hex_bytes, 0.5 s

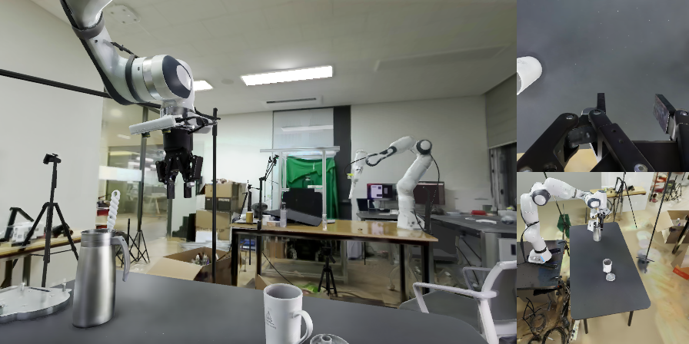R -201 11 641, 6 100 -4, -90 7 44, 52. Camera 344, 0 -8 100, 100 -1 0

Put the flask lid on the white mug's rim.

77755E93C7DE7F48016A8
